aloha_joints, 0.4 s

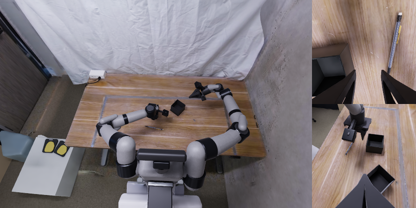R joints -58 54 -51 -71 45 -13 -88, 488 -195 264, -13 84 -53, 99 16 0, 0. L joints -47 36 -65 -113 -28 56 -78, 421 59 82, 0 -1 -100, -99 15 -1, 38. Camera -160 8 1196, 53 3 -85, 4 -100 -1
[-0.825, 0.631, -1.139, -1.973, -0.495, 0.983, -1.361, 0.42, -1.018, 0.942, -0.896, -1.234, 0.783, -0.229, -1.542, 0.00]

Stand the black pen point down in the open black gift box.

[-0.816, 0.687, -1.219, -2.076, -0.506, 1.001, -1.321, 0.42, -1.018, 0.942, -0.896, -1.234, 0.783, -0.229, -1.542, 0.00]
